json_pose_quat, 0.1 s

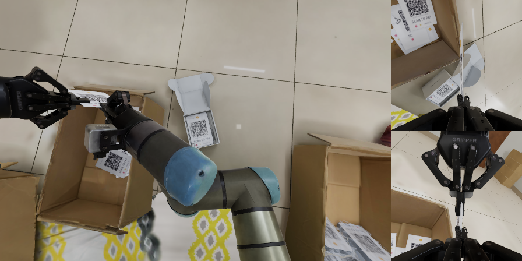R 657 179 349, 49 75 -43, 84 -28 47, 2. L 665 228 363, 22 -58 -78, 84 -29 45, 2. Camera 548 -55 711, 14 1 -99, 2 -100 -1
{"right": {"position": [0.657, 0.179, 0.349], "rotation": [0.117, -0.607, -0.590, -0.520], "gripper": 0.002}, "left": {"position": [0.665, 0.228, 0.363], "rotation": [0.325, 0.799, 0.502, -0.065], "gripper": 0.002}}

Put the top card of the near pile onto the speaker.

{"right": {"gripper": 0.000}, "left": {"rotation": [0.325, 0.798, 0.502, -0.066], "gripper": 0.042}}
